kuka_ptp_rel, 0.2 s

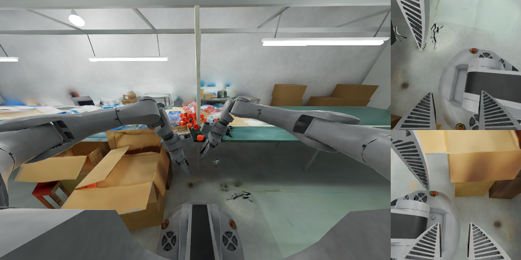R joints -10 -37 -76 -85 19 -40 71, 307 -18 111, -2 44 -90, 100 4 1, 45. L joints 12 54 74 -123 -46 73 -38, 203 63 92, 8 -34 -94, -98 -21 -1, 76. Base. Camera -241 23 565, 89 0 -45, 0 -100 0

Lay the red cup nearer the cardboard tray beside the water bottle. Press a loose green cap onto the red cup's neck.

R: PTP_REL {A1 2.31, A2 0.70, A3 -4.12, A4 1.35, A5 2.86, A6 1.74, A7 -0.76}
R: GRIP(45.3)
L: PTP_REL {A1 -0.87, A2 -0.81, A3 1.01, A4 0.46, A5 0.15, A6 0.03, A7 -1.20}
L: GRIP(77.5)
